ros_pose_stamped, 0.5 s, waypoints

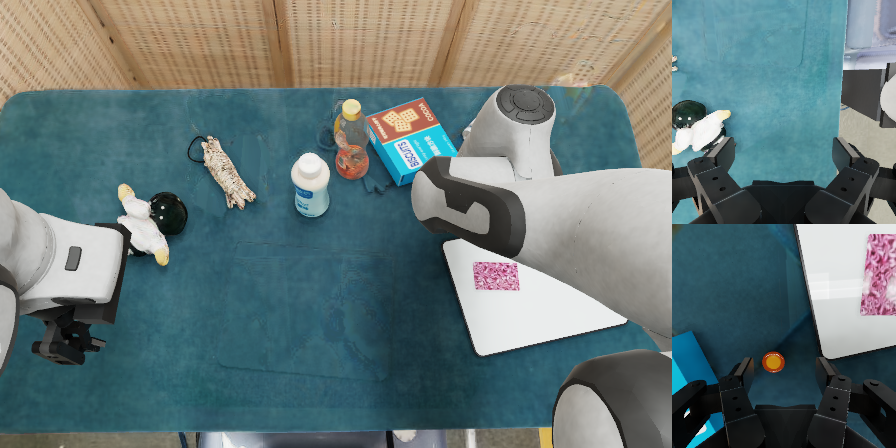R 557 -270 75, 2 -1 -100, -100 3 -2, 56. L 329 244 304, -2 0 -100, -100 2 2, 85. Camera 218 -29 867, 36 -2 -93, -1 -100 2
right_pose: {position: {x: 0.5573, y: -0.2704, z: 0.0755}, orientation: {x: -0.697, y: 0.717, z: -0.010, w: 0.001}}
right_gripper: {position: 0.0558}
left_pose: {position: {x: 0.3290, y: 0.2444, z: 0.3040}, orientation: {x: 0.699, y: -0.715, z: -0.009, w: 0.007}}
left_gripper: {position: 0.0850}

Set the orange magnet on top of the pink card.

right_pose: {position: {x: 0.5754, y: -0.2554, z: 0.0497}, orientation: {x: -0.698, y: 0.716, z: -0.003, w: -0.003}}
right_gripper: {position: 0.0560}
left_pose: {position: {x: 0.3289, y: 0.2444, z: 0.3039}, orientation: {x: 0.699, y: -0.715, z: -0.009, w: 0.007}}
